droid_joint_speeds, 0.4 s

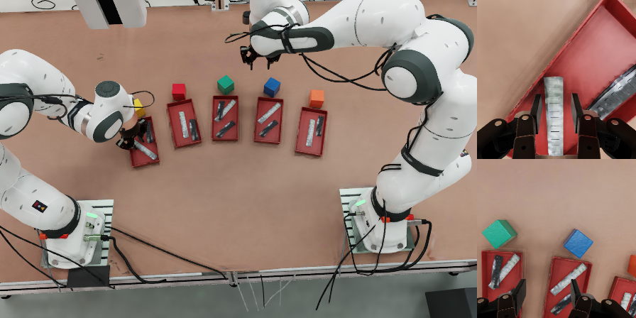R joints 21 18 19 -108 -8 124 44, 489 -138 199, 0 0 -100, -1 -100 0, 57. L joints -31 6 -1 -163 0 167 -83, 298 332 18, -1 1 -100, 76 -65 -2, 36. Camera -308 -25 1214, 40 -2 -92, -5 -100 0

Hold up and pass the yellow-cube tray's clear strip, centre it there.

[0.00, 0.00, 0.00, 0.00, 0.00, 0.00, 0.00, 0.34, 0.00, -0.01, 0.00, -0.01, -0.01, 0.00, 0.02, 0.59]
